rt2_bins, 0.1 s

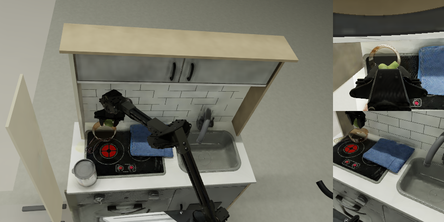R 398 257 86, 14 8 -99, -5 -100 -8, 37. Camera -198 252 887, 61 -20 -76, -12 -98 15

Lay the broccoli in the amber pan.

0 128 130 125 128 128 129 255
